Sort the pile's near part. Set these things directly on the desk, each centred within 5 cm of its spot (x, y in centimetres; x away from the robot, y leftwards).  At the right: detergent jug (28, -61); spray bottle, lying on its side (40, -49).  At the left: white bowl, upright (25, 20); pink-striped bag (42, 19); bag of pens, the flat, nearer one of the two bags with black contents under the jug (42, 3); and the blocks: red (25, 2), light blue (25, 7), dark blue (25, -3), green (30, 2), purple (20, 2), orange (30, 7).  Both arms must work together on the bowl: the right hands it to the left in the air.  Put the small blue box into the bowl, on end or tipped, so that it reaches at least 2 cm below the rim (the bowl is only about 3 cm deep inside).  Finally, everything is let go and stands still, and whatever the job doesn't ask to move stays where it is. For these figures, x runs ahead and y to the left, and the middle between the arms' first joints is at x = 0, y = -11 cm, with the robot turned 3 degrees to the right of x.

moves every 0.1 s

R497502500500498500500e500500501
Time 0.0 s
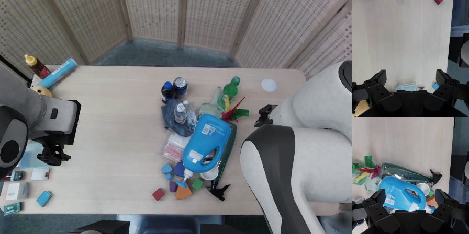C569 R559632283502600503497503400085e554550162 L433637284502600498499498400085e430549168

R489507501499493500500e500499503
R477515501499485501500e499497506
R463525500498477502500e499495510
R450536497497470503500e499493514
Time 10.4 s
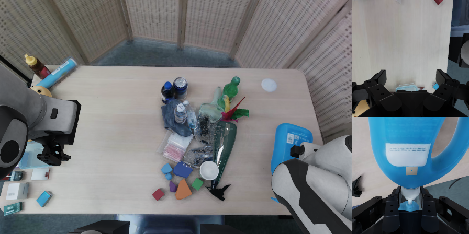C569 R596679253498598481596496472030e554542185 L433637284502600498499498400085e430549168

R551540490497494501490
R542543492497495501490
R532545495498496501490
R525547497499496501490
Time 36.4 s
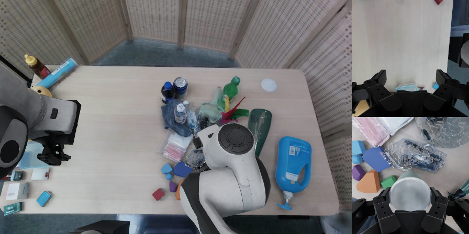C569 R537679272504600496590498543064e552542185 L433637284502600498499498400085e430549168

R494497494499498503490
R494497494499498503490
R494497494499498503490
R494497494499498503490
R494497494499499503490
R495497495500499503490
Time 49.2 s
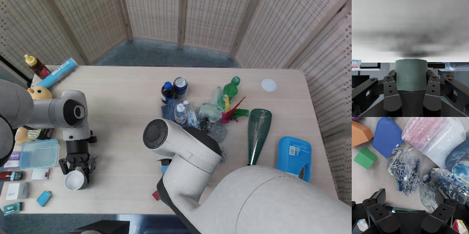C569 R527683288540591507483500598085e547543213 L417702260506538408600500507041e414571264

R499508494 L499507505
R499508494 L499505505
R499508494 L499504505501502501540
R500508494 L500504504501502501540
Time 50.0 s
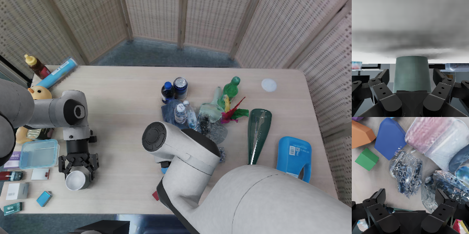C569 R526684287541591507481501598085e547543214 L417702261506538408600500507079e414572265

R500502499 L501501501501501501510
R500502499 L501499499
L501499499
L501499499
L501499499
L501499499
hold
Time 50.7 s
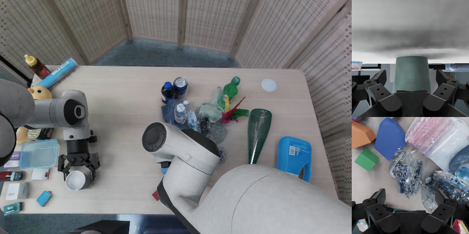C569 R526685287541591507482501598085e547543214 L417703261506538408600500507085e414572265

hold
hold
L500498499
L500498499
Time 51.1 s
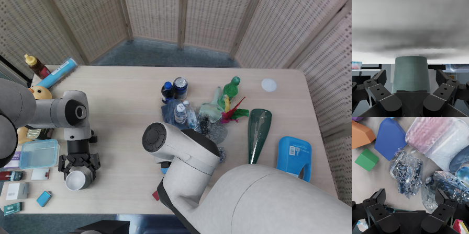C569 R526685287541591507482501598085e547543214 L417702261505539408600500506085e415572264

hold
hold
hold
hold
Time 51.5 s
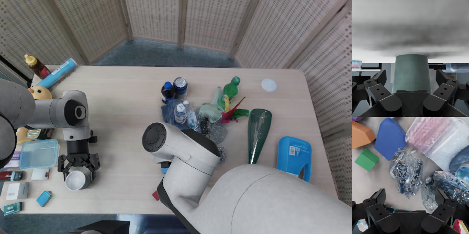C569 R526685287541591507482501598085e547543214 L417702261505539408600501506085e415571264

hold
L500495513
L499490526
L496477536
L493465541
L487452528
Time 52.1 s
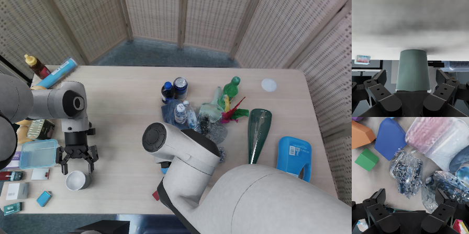C569 R526685287541591507482501598085e547543214 L415697269504541409600502505085e416570263

L482443513
L477451497506506496460
L475462487514512495460
L472476477523519494463
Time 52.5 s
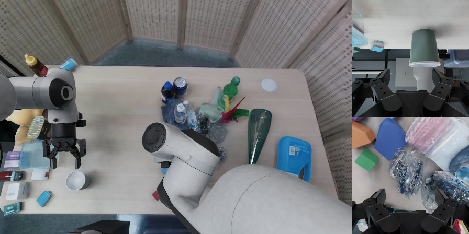C569 R526685287541591507482501598085e547543214 L408685271499548412600500499068e418561254

L472487469530524493472
L468493462533526493482
L466496456535527493491
L464498453535527490500
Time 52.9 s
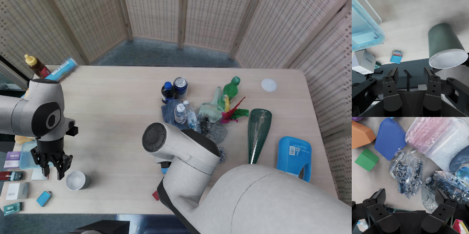C569 R526685287541591507482501598085e547543214 L399685264482574435596499472045e424547231

L463500452535528487500
L463501453532526486500
L465502455530525485500
L472501463524520488500
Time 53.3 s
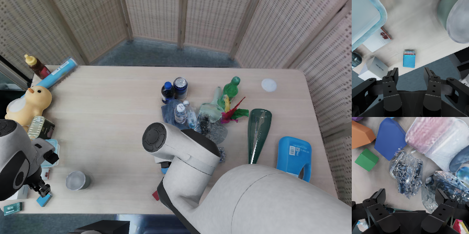C569 R526685287541591507482501598085e547543214 L387687252482593467585497448045e429541203

L478501472519516491500
L487499483512510495500
L496500490506507497500e485506463
L503502495503504498500
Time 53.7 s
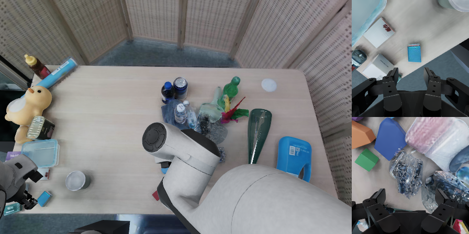C569 R526685287541591507482501598085e547543214 L382687247485597482579501439045e427543186

L505501496e498501495
L503501494e505499504
L500500492497499501500e509497509
L499501491496499501500e509497510
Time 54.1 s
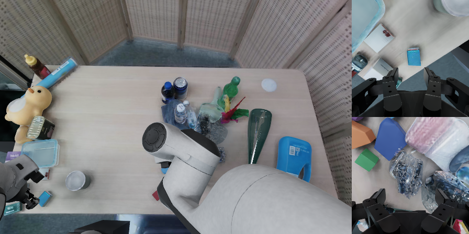C569 R526685287541591507482501598085e547543214 L383687249486598485578502437045e425544183

L498501491496498501500e510497511
L498501491496498501500e510497511
L498501490497498500500
L499502489497497500500
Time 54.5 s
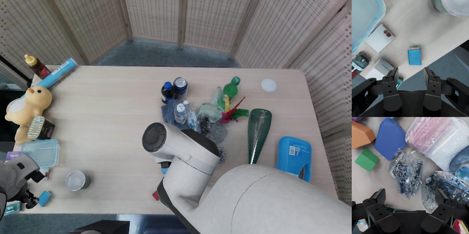C569 R526685287541591507482501598085e547543214 L383687249485598484577502437045e425544183

L499502489497497500500e506497509
L499501490497498500500e508497510
L499501491496498501500e510497511
L499500491496498501500e510497511
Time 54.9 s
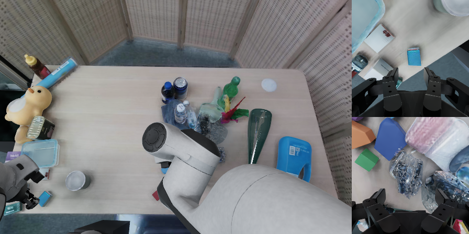C569 R526685287541591507482501598085e547543214 L383687249485598485577502437045e424544183

L496512489496494501500e495496522
L493524487496489500500
L491538486496489500500
L488547488496492501500
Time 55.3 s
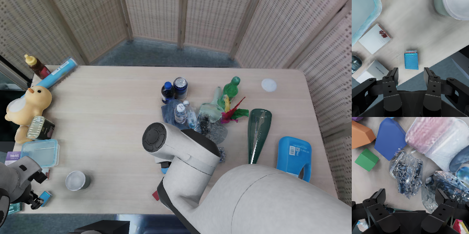C569 R526685287541591507482501598085e547543214 L385692248487598485581502442045e422543190

L486546488495495502500
L484543489494496502500
L481536490494497502500
L480531492495498502500
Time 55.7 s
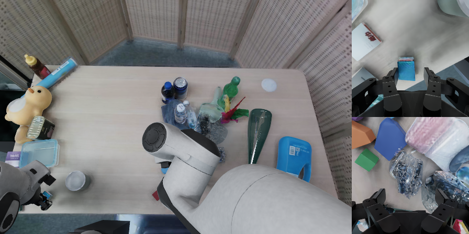C569 R526685287541591507482501598085e547543214 L386703246489598484582500443045e417543209

L480522494496498503500
L481514495496498503500
L482509495497498503500
L483505497498498502500
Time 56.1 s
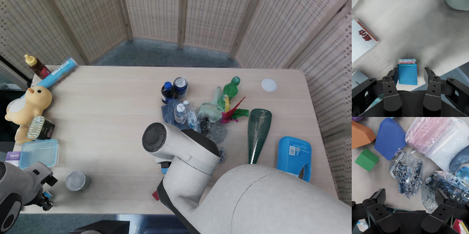C569 R526685287541591507482501598085e547543214 L385707245488598482582500443045e415544218

L484503498498498502460
L484503497498498502460
L485503497498498502460
L485503497498498502467
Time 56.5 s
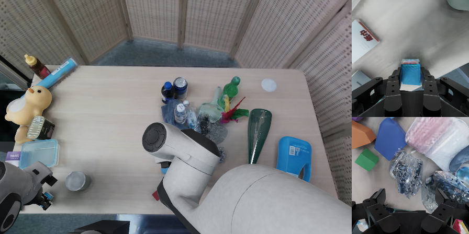C569 R526685287541591507482501598085e547543214 L385707245488598483582500443030e415544218

L485503496497498502470
L485503496497498502470
L485503496497498502470
L485503496497498502490
L485503496497498502490
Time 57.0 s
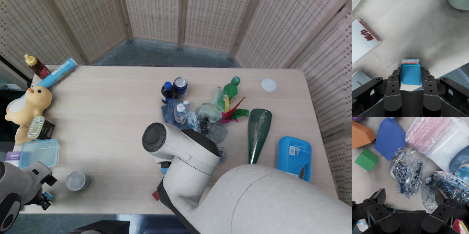C569 R526685287541591507482501598085e547543214 L384707245488598482583500444030e415544218

L486503496497498502490
L490503496498499502490
L497489496
L502475495
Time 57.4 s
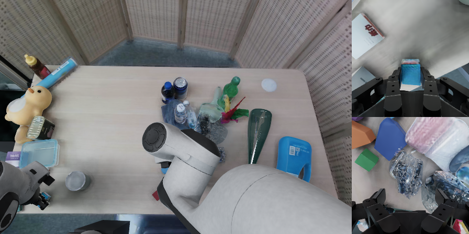C569 R526685287541591507482501598085e547543214 L382706245487597481583500445030e415544217

L504458498
L508443505
L513441509503501498490
L517445509504501497490
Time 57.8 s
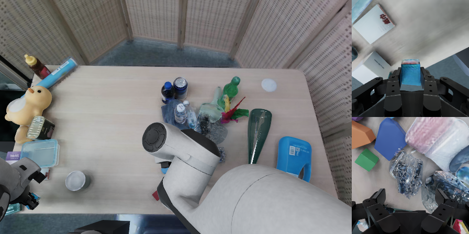C569 R526685287541591507482501598085e547543214 L379694245484596477584501446030e420542199

L519462506504502497490
L519478503503502497490
L518490500502502497490
L517496499501502497490
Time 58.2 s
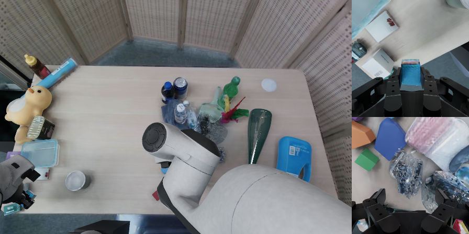C569 R526685287541591507482501598085e547543214 L380687246484597480584502446030e424543185

L514498499500502497490
L513498500500502497490
L512497500500502497490
L511497500500502497490
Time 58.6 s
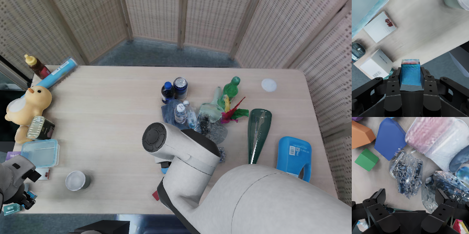C569 R526685287541591507482501598085e547543214 L381687246485597480584502446030e424544184

L511497500500502498490
L511497501
L511497501
L511497500
L511497500
L511497500
L511497500
L511497500
L510497501
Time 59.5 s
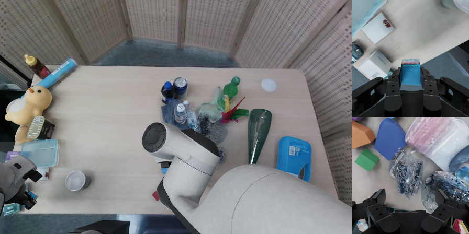C569 R526685287541591507482501598085e547543214 L382687246485597480584501445030e424544184

L507497501
L504498501
L502499500
hold
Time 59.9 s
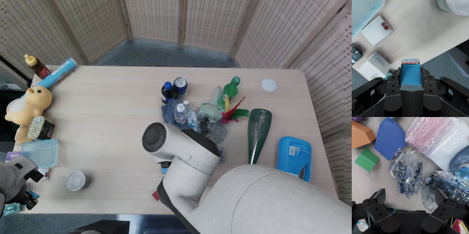C569 R526685287541591507482501598085e547543214 L384687246486597480583501445030e425544182

hold
hold
L506497503494497502490
L511494505489494504490
L517490511480489509490
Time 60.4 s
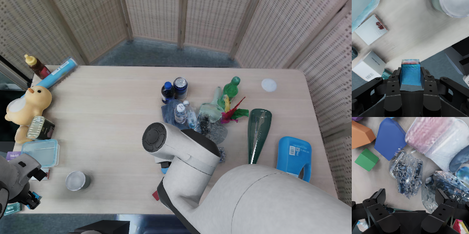C569 R526685287541591507482501598085e547543214 L387686245487596474585498448030e425544184

L520487516474485513490
L520488519468483516490
L520491521464482518490
L517496522462481519490
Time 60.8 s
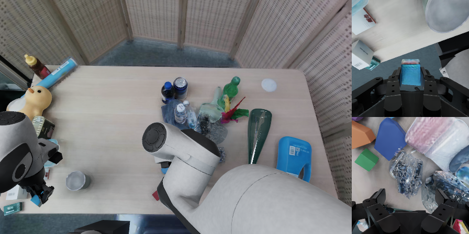C569 R526685287541591507482501598085e547543214 L397679248483582446593495463030e425542201

L516499522461481519490
L518502524459481516490
L522504525458481512490
L523507526458481510490
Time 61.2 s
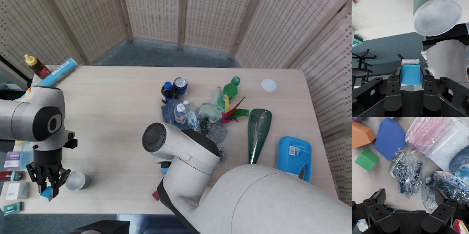C569 R526685287541591507482501598085e547543214 L406674252489553416598494483030e428547232

L522511526458481509490
L517515524462483508490
L512519521465485507490
L505523517474489507490
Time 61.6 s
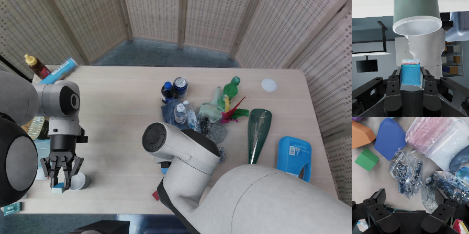C569 R526685287541591507482501598085e547543214 L415673256502520402600495501030e431562257

L501525514481492506490
L497527511489495506490
L495527509494497505490
L493527506496498505490
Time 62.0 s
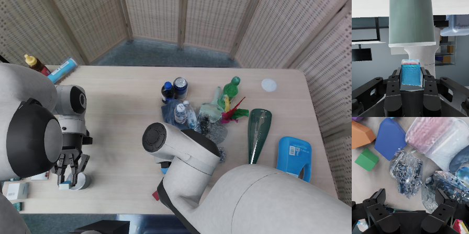C569 R526685287541591507482501598085e547543214 L417678258506509401600496506030e432572267

L492527504497499505490
L492529503498499505490
L492531502498499504490
L492528502499499504490
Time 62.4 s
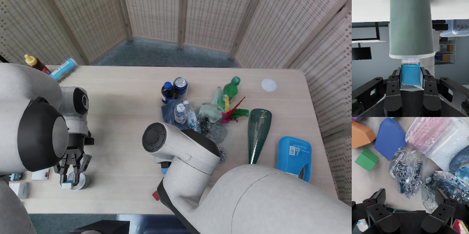C569 R526685287541591507482501598085e547543214 L417682259507507400600497506030e432575270

L492524502500499504490
L491521501500499504490
L491518501500499504490
L491517501500499504522
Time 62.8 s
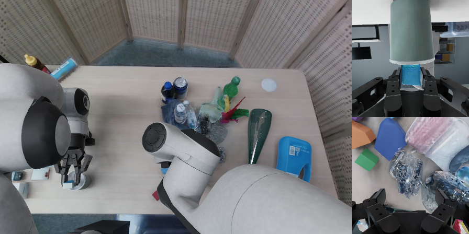C569 R526685287541591507482501598085e547543214 L417683259507506400600497507030e432577271

L491517501500499504522
L492517501500499504522
L492517500500499504515
L492517500500500504506
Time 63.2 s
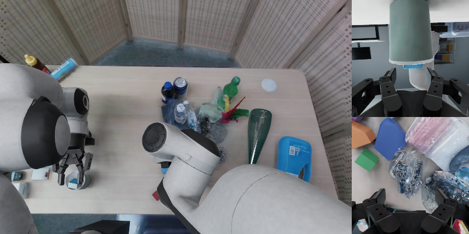C569 R526685287541591507482501598085e547543214 L417683259507507400600497507052e432577271

L492517500500500504500
L492517500500500504500
L491517500500499505500
L491517500500499505500
L492515500500500504500
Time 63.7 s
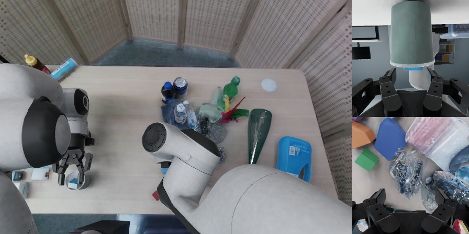C569 R526685287541591507482501598085e547543214 L416684259507506400600498507052e431578271

L493514500500500503500
L493512501500500503500
L494512501501500503500
L494511501501500503500
L494511500501500503500
L494511500500500503500
L494511500500500503500
L494511500500500503500
L494511500500500503500
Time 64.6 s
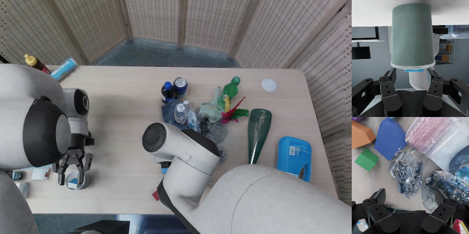C569 R526685287541591507482501598085e547543214 L416685259507507400600498507052e431578271

L494511500500500503500
L494510500
L495507500
L496504500
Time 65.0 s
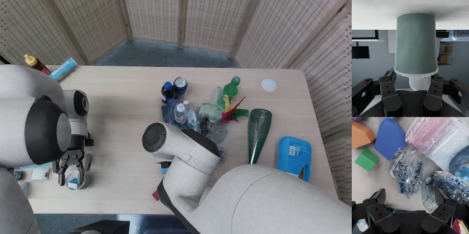C569 R526685287541591507482501598085e547543214 L415687259508506401600500508052e430580272

L497501500
L498500501
L498499501
L498499501
L498499501
L498499501
L498499501
L498499500
hold
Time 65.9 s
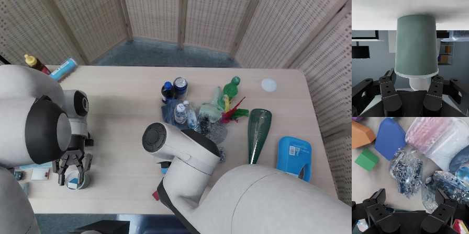C569 R526685287541591507482501598085e547543214 L415687259508506401600500508052e430580273

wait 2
R503508498500496500500 L498489508
R506517496500493500500 L498478515
R507530498500493500500 L494463523508501500533
R508540500500496501500 L490450528515501500533
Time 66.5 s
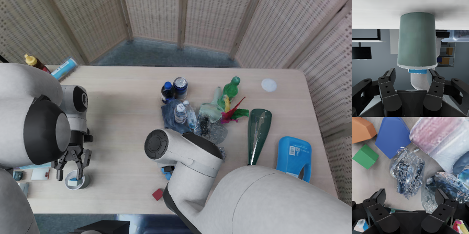C569 R528688286542590510475500597085e547543216 L413685264506510401600501506059e430578271

R506547503 L484441527527502500530
R505551506 L479436524536502500521
R504547505498502502500 L476438518543503499512
R502541506498503501500 L476441511545504498500
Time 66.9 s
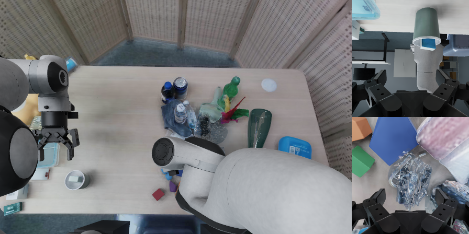C569 R531699285541590511473501596085e546546226 L405669277502542409600504503085e428561255

R501535506 L477446507546505497500
R500532506 L477452506546506497500
R499525506 L476456507545506496500
R498519506 L475459509545507495500
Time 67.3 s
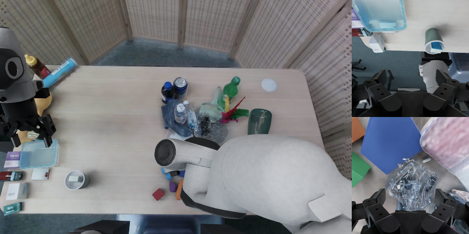C569 R533705285542590509474502597085e545549233 L395654285497579438600504501085e426545226

R497513507 L475463510543507495500
R496509507 L476467510540507495500
R496508507 L483476505532507495500
R497508506 L490484502525507496500
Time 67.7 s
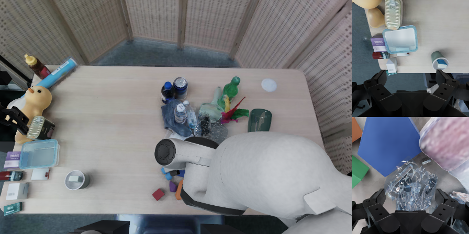C569 R532706285542590509474502597085e544550234 L385642292497596473600503498085e424541203

R497508506 L499495496515506497500
R497508506 L505502493507505497500
R497508506 L508507492503504497500
R497508506 L507508492501504497500
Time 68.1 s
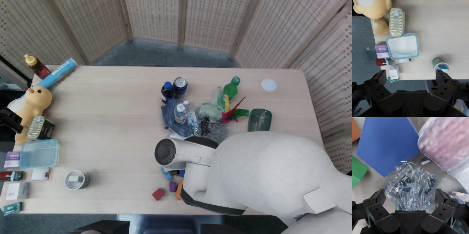C569 R532706285541591509475502597085e544550234 L384641293497598482600503497085e424542196

R497508505 L507507493501504497500
R498507503 L506506493500504498500
R498504502 L506505493500503498500
R498502501 L506505493500503498500
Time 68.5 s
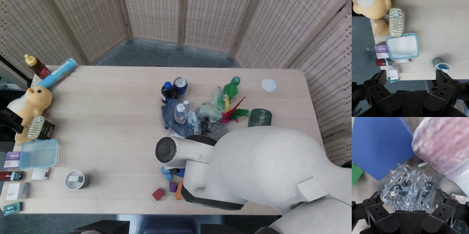C569 R532708286541591509476502597085e544551237 L384641293497598482600502497085e424542196

R498500500 L506505493500503498500
L506505493500503498500
L506505493500503498500
L506505493501503498500
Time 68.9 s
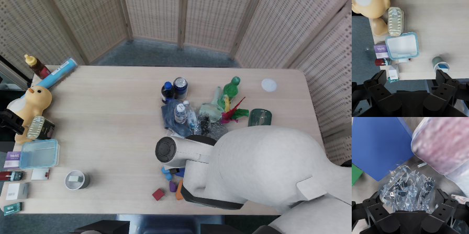C569 R532708286541591509476502597085e544551237 L385642292497598482600502496085e424542196

L505503495501502498500
L504501497
L502499498
L502499499
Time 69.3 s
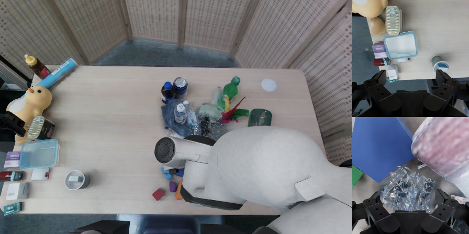C569 R532708286541591509476502597085e544551237 L385642291498598482600501495085e424542195

hold
hold
hold
hold
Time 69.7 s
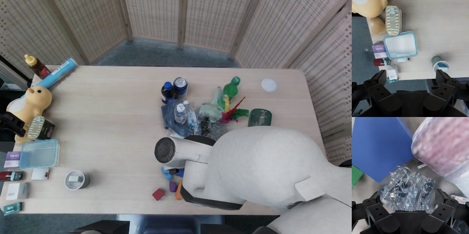C569 R532708286541591509476502597085e544551237 L385642291498598482600501494085e424542195

hold
hold
R500499500501499500486
R500499500501499500486
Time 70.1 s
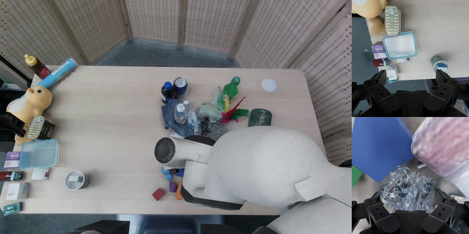C569 R532708286541591509475501597078e544551237 L386642291498598483600501494085e424542194

R500498500500500500483
R500498499500500500492
R500497499500500500490
R501495499500500500495
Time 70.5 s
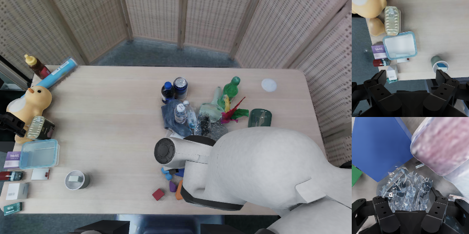C569 R531708286541591510475501597062e544551236 L386642291498598483600501494085e424542194

R501495499499500500492
R501495500
R501496500499501500460
R501496499499501500460
